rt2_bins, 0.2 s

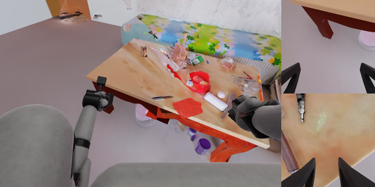R 495 -481 48, 22 -34 -92, -91 -42 -6, 33. L 586 274 136, 72 12 -69, -3 -98 -20, 89. Base. Camera 64 60 707, 70 0 -72, 0 -100 1

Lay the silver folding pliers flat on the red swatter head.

0 128 114 134 120 132 124 160 126 129 126 128 130 129 2 128 128 128
